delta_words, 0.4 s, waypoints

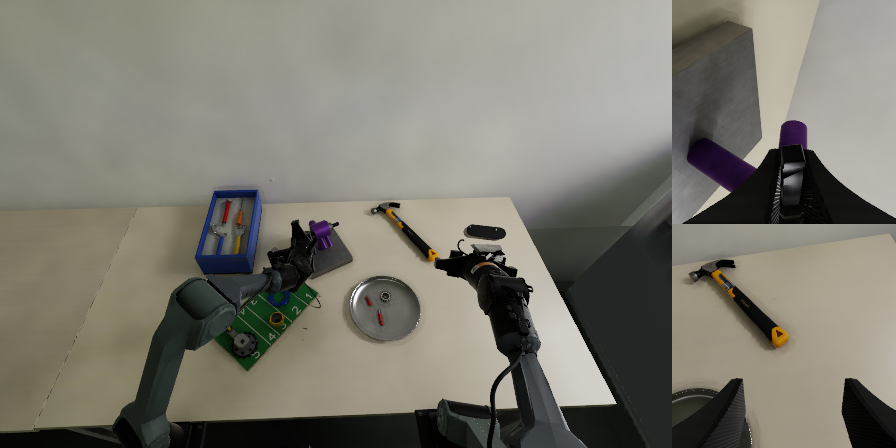R 295 629 427, 12 64 76, 99 1 -16, 56. L -92 784 610, 3 47 88, -25 -85 46, 11. Camera 895, 0 77 64, 100 0 0

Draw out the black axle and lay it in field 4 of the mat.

R right 0 close 1 L left 11 up 3 near 7 tipnear 1 ccw 1 close 11
